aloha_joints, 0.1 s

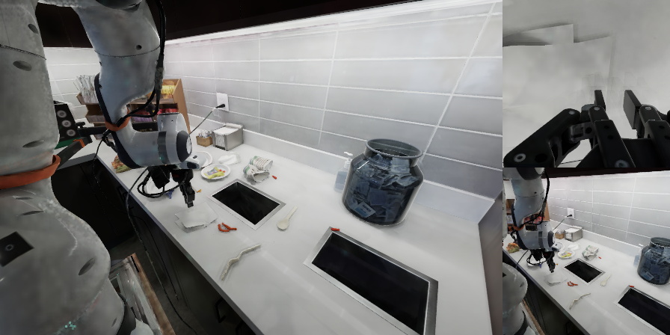R joints 18 14 24 -146 -16 159 64, 320 314 31, -1 0 -100, 16 99 -1, 26. Camera 97 -288 515, 59 64 -49, 72 -69 -2
[0.311, 0.238, 0.414, -2.553, -0.280, 2.769, 1.121, 0.29]

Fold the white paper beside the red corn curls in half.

[0.322, 0.254, 0.391, -2.566, -0.312, 2.799, 1.144, 0.30]
